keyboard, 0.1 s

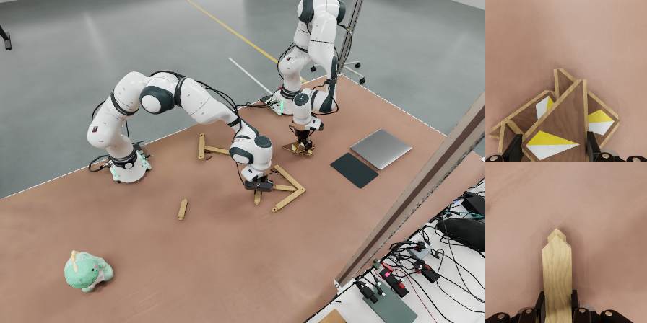R 85 1088 770, 0 100 0, -99 0 13, 27. L 352 1059 1069, 22 97 10, 40 1 -92, 65. Camera 1104, 0 75 67, 100 -1 0

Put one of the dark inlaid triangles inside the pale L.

R> x23 L> x40
